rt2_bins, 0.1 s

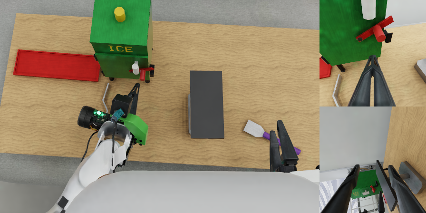R 236 -187 189, 97 3 -26, -26 -1 -97, 41. L 333 74 133, 92 -27 -26, -29 -96 -1, 0. Camera 131 24 811, 24 0 -97, 1 -100 0

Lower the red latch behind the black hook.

0 128 128 128 128 128 128 2 126 125 139 129 130 142 255
